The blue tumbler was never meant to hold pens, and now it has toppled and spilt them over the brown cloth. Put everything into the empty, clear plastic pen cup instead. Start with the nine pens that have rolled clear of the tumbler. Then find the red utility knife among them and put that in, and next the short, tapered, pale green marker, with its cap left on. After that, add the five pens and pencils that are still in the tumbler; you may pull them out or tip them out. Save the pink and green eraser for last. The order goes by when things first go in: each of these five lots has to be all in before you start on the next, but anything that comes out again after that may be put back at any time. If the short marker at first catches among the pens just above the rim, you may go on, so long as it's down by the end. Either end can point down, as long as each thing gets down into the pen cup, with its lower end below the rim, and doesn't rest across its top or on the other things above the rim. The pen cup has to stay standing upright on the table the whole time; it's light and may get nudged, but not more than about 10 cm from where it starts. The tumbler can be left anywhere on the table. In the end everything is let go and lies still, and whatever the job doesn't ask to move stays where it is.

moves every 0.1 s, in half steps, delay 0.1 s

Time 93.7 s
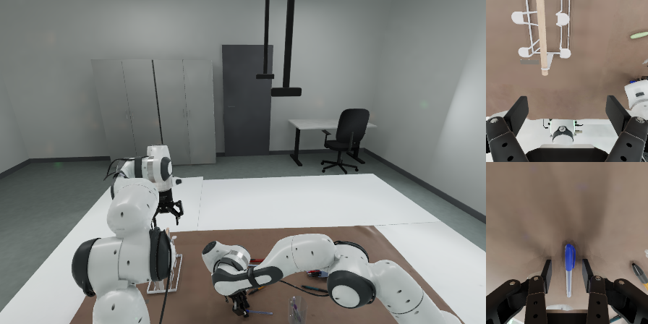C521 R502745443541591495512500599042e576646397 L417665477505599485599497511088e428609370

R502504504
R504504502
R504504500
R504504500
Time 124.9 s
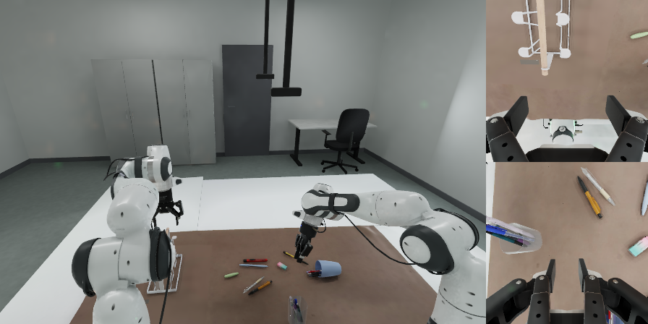C521 R558705475468590471492528596035e627611389 L417665477505599485599497511088e428609370

R505524607504526470500
R505526609506526470500
R505528609506528470500
R507532609506528470505
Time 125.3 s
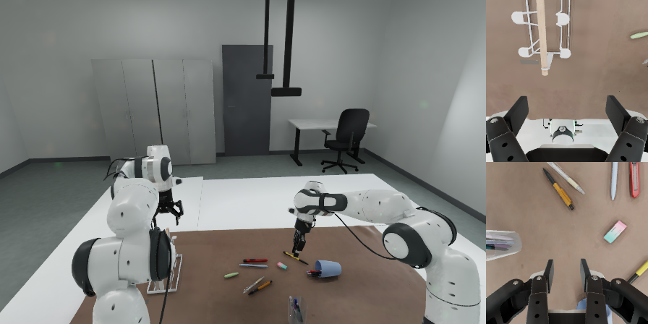C521 R558710489476594475508528596038e622616399 L417665477505599485599497511088e428609370

R505534607508528470505
R505532605508528470505
R503536602510528471500
R503536602512530471500
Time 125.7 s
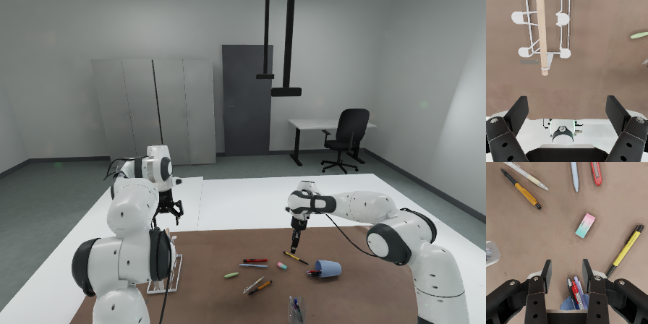C521 R559717503483596479525525593043e616623409 L417665477505599485599497511088e428609370

R502534592512528471500
R500538590514530471500
R498540590514532469500
R497532576514526471500
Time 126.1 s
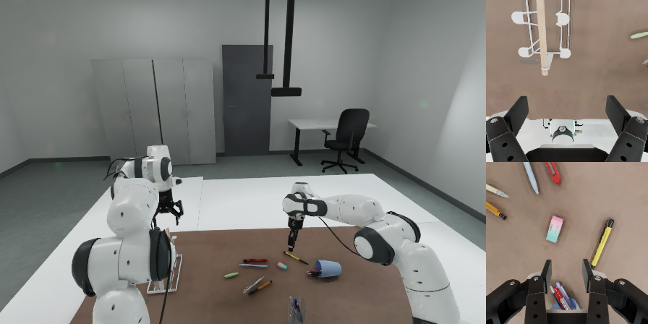C521 R560724514490598483542520589043e612632417 L417665477505599485599497511088e428609370

R497538574516530469500
R497540572520532469500
R496528556518526473500
R495530546517516479500
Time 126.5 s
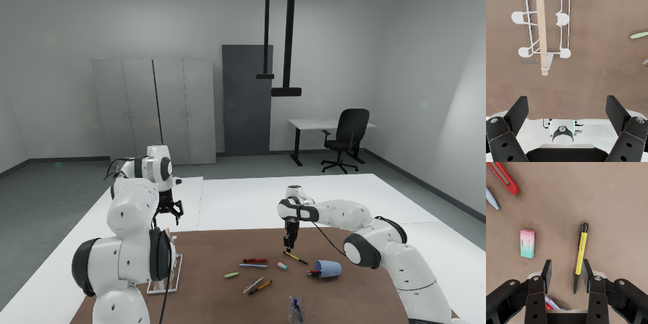C521 R561733523498599487557512581043e607641423 L417665477505599485599497511088e428609370

R493528538515510483500
R496526534515508485500
R496522530515506487500
R496514528515504489500
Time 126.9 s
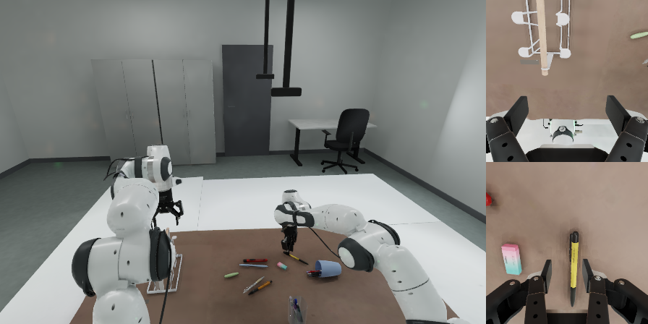C521 R561740525502599488563508577043e604646425 L417665477505599485599497511088e428609370

R494508526515500489500
R494502522515500491500
R494500522513500491500
R495496520513500491500
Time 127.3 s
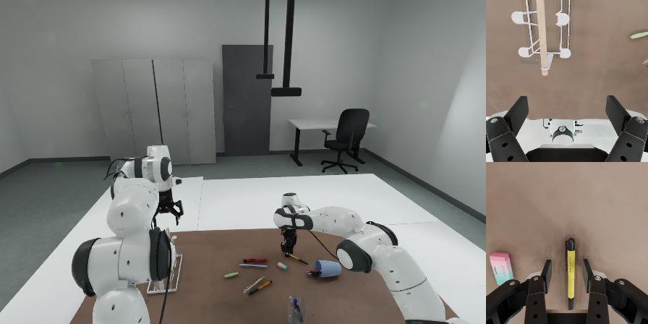C521 R561744526503599489564507576043e604648426 L417665477505599485599497511088e428609370

R495498518513498491500
R495504518513498491500
R495506518513498491500
R495506518513498491500
R495506518513498491500
R495506518513498491500
R495506516513498491500
R495506516511498491500
R500500500500500500500
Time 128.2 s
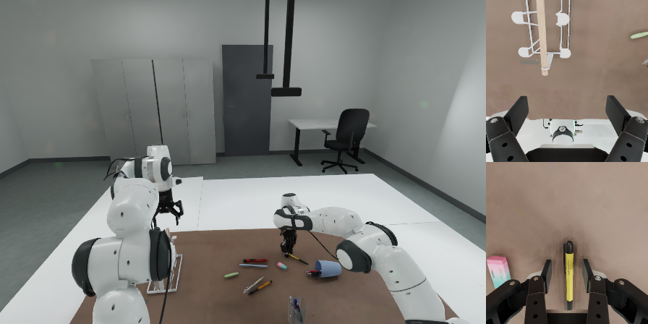C521 R560744527503599490564506576043e604649426 L417665477505599485599497511088e428609370

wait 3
R500504500
R500508500
R500506500500500500460
R500506500500500500460
R500506500500500500460
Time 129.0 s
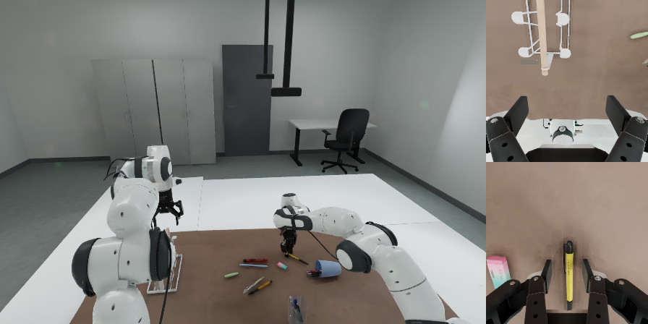C521 R561744527503599490564505576035e604649426 L417665477505599485599497511088e428609370

R496506496500500500473
R492506493498498500488
R490506493498498500492
R490506493498498500492
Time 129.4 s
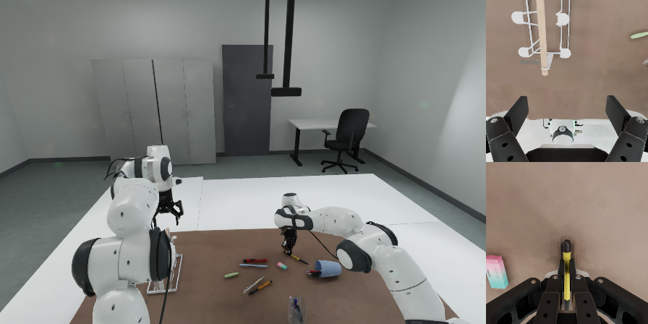C521 R562744528503599490565505576009e604649426 L417665477505599485599497511088e428609370

R490506493498498500492
R490506493
R490506493
R490506493
R490506493
R490490493
R491476491498496502492
R489434485493490510492
R487392479491482515492
R486352467486472527492
R485328455484466535492
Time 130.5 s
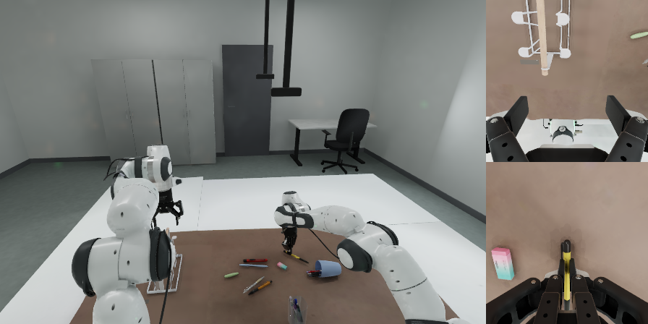C521 R561740526502599487561509579009e605647426 L417665477505599485599497511088e428609370

R489362461488474529492
R487368449488474531492
R482374435488470533492
R478370412487464537492
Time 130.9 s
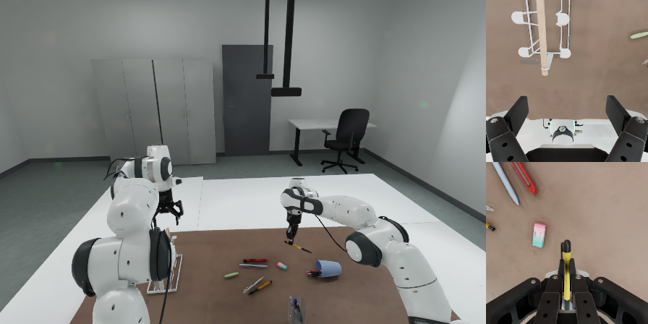C521 R561721521490597479548523585009e611641424 L417665477505599485599497511088e428609370

R481362398487462541492
R484364383489464543492
R489368371489464545492
R490380361491464545492
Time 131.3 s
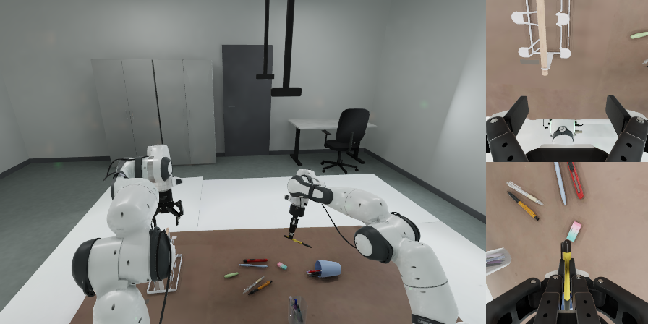C521 R557704511476593470527536589009e616633420 L417665477505599485599497511088e428609370

R490388353491466545492
R492406359493470542492
R493422365495472538492
R494436379496476534492
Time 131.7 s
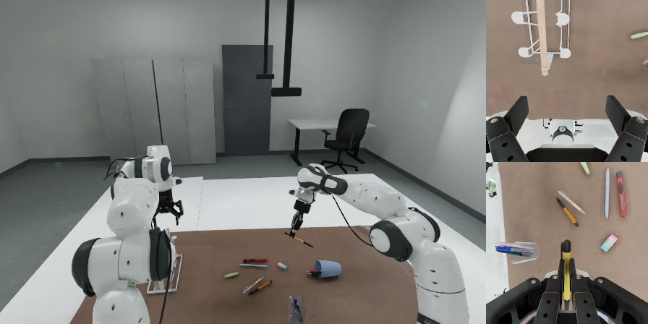C521 R555689495463584461504543590009e622623411 L417665477505599485599497511088e428609370

R494442381498478534492
R494446381498478536492
R498450390500482534492
R498452386500482536492
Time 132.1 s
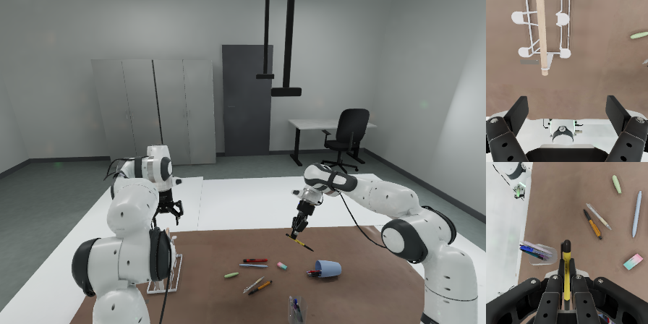C521 R553682482455577454486545588009e626617403 L417665477505599485599497511088e428609370

R498452382499482538492
R499458392500484534492
R500462388502484536492
R496464383503484540492
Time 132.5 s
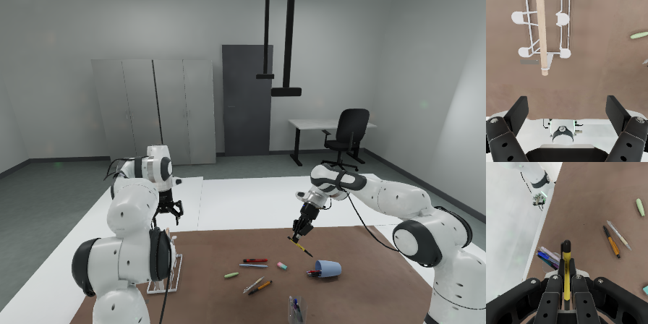C521 R552677470448568449470542586009e629612395 L417665477505599485599497511088e428609370

R499470400504486534492
R499474396503486538492
R500476390503486542492
R498482386505484550492
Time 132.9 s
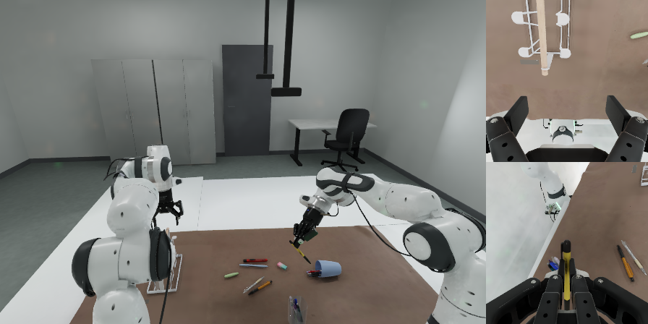C521 R550674458441558444456535583009e631609387 L417665477505599485599497511088e428609370

R500486388507486551492
R504490412505492538492
R506492420505494538492
R505492428505494538492
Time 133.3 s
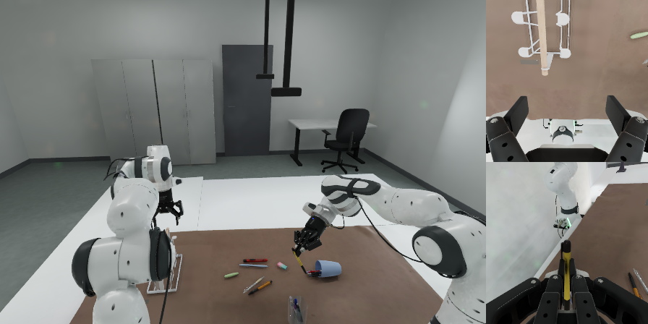C521 R549674447435545439443523579009e633608382 L417665477505599485599497511088e428609370

R504492436506494536492
R506496442506496536492
R505498450506496534492
R505496454504498532492
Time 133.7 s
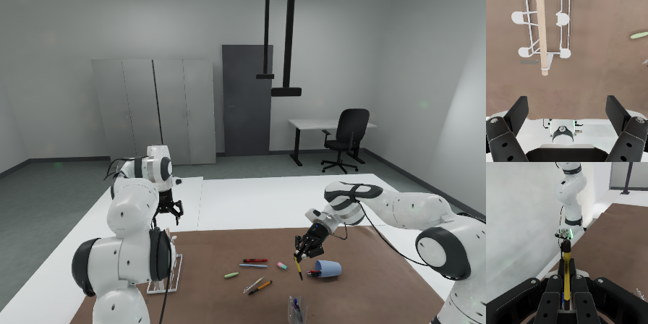C521 R548676440431535437437511576009e634607380 L417665477505599485599497511088e428609370

R505494460504498528492
R504496466502500524492
R506500470503500520492
R506502472503500520492
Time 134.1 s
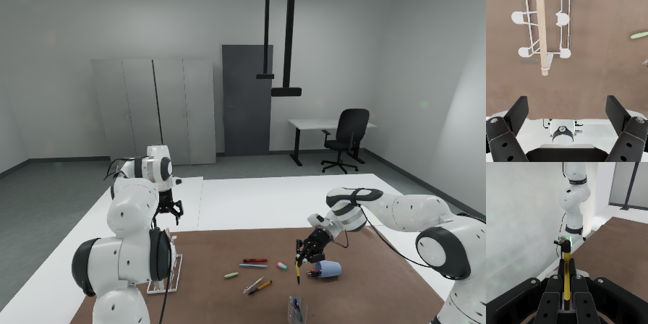C521 R548677437428528436434502575009e634607380 L417665477505599485599497511088e428609370

R504504476503500518492
R503500480501502514492
R503496484499502510492
R503492486499502508492
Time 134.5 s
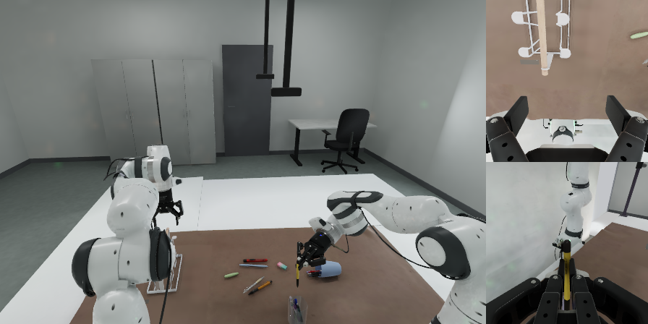C521 R548679435427524436434497575009e634607380 L417665477505599485599497511088e428609370

R503490488500502506492
R503490488500502506492
R503490488500502506492
R503492488
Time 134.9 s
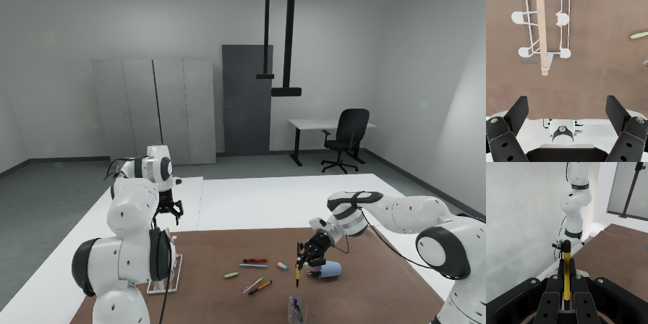C521 R548679435427523436434497575009e634607380 L417665477505599485599497511088e428609370

R503494490
R503494490
R503494492
R500494494
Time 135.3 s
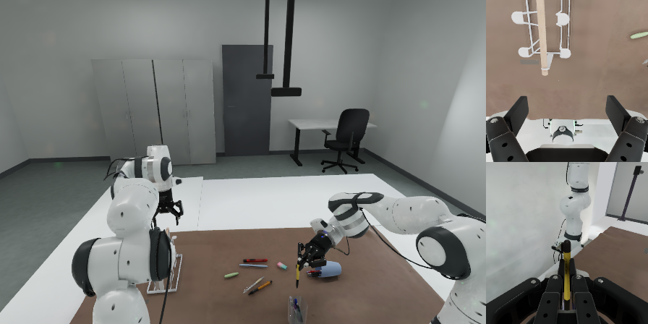C521 R549678434426521436434496575009e634607379 L417665477505599485599497511088e428609370

R500496496
hold
hold
R498504504
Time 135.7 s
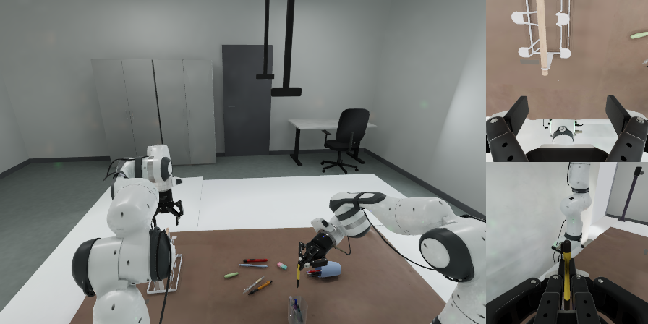C521 R549677433426522437434495575009e635607378 L417665477505599485599497511088e428609370

R498504504
R498504504
R498504504
R498504504
R498504504
R498502502
hold
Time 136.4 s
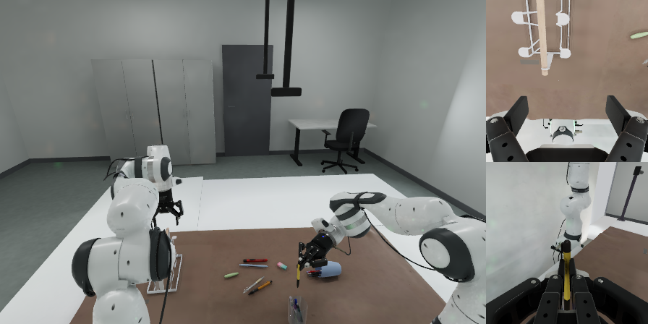C521 R549678434426522437435495575009e635607378 L417665477505599485599497511088e428609370

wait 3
R498522502
R498542502500500498492
R498570500
R500590498
R500588498
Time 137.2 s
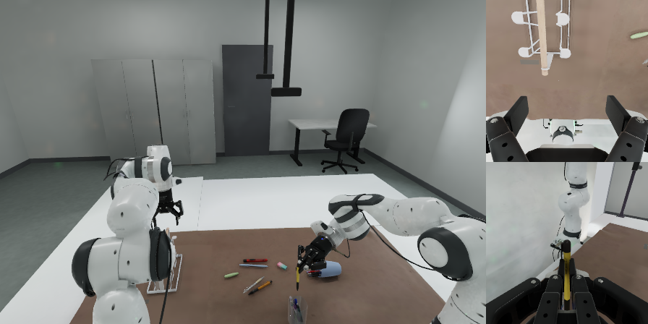C521 R548683434425523438436497577009e634607379 L417665477505599485599497511088e428609370

R498594496
R496596494502494502492
R494586494504494502492
R495580492504494502492
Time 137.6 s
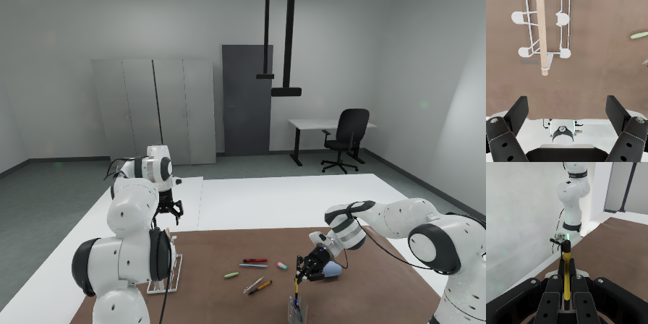C521 R548696434425523438436498577009e632609386 L417665477505599485599497511088e428609370

R495570492504494502492
R495560492504494502492
R495550492504496502492
R496542494506496502492
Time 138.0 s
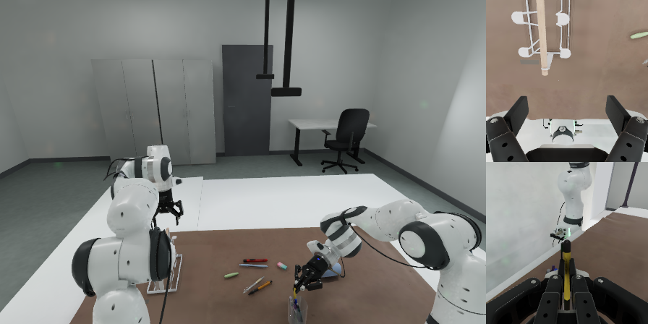C521 R547706433425523437436499576009e630611391 L417665477505599485599497511088e428609370

R496532494506496504492
R498526496506496504492
R498524496504496504492
R498524496504496504492
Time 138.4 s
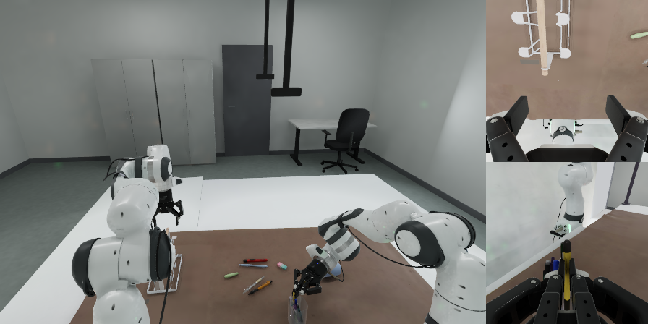C521 R547711432426523437435499576009e629612394 L417665477505599485599497511088e428609370

R498524496504496504492
R498526496504496504492
R498520498504496504492
R498514498504496504514
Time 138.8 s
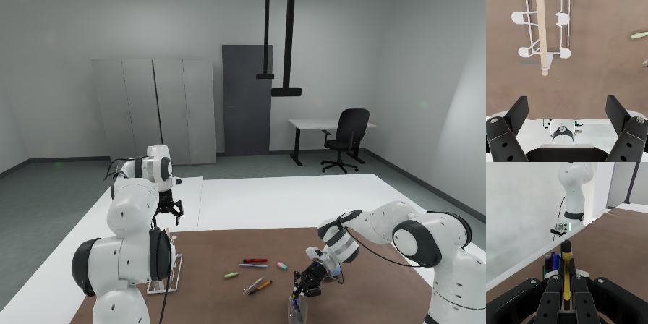C521 R547713432426523437435499576009e629613396 L417665477505599485599497511088e428609370

R498508498504498504512
R498504498506498504512
R498504500506498504500
hold
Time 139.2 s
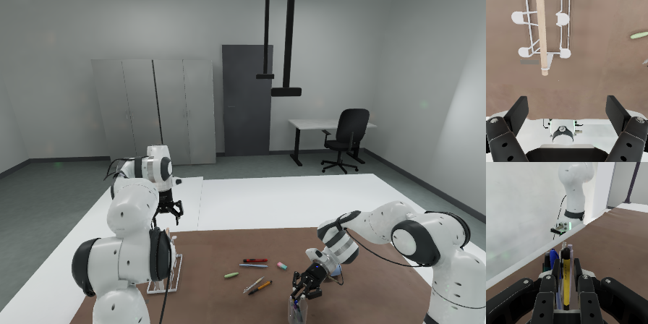C521 R546714432426523437435498576021e628613396 L417665477505599485599497511088e428609370

hold
hold
hold
hold
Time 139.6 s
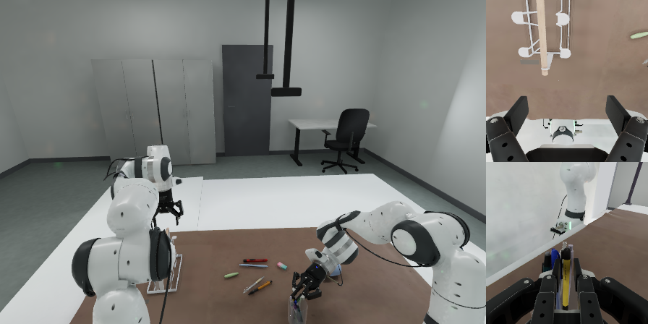C521 R546715432426523437434496575020e628613396 L417665477505599485599497511088e428609370

hold
hold
hold
hold
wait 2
